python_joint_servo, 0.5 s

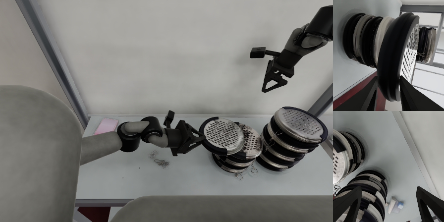R joints -75 53 -66 -79 20 40 -67, 554 -312 270, 8 16 -98, 87 -49 0, 69. L joints -24 52 -59 -122 123 18 9, 381 -61 169, 23 -90 -38, 13 -36 92, 28. Torso joints 710. Base. Camera 65 63 618, 71 -2 -71, -1 -100 2
right.servo_j([-1.305, 0.932, -1.160, -1.371, 0.356, 0.699, -1.167])
right.gripper.move(0.069)
left.servo_j([-0.410, 0.911, -1.034, -2.121, 2.141, 0.313, 0.150])
left.gripper.move(0.028)
torso.move(0.710)
base.move(0.000, 0.000, 0.000)

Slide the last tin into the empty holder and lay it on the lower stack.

right.servo_j([-1.305, 0.932, -1.160, -1.370, 0.356, 0.699, -1.167])
left.servo_j([-0.460, 0.719, -1.083, -2.008, 2.140, 0.302, 0.211])
left.gripper.move(0.000)
